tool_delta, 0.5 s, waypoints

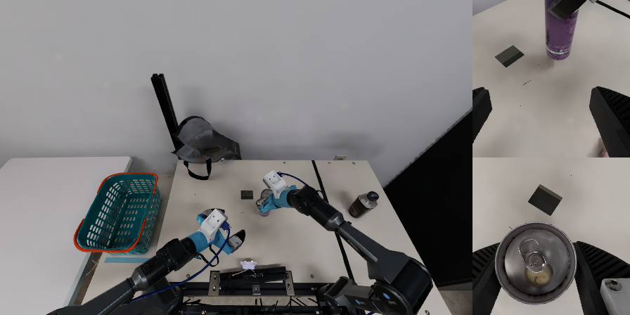R 125 701 374, -30 83 46, 84 0 55, 57. L -15 704 273, 60 55 58, 70 -1 -71, 92. Camera 1014, 0 77 64, 100 0 0

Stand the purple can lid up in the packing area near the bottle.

R431585452483500527459 L503497497501500500501
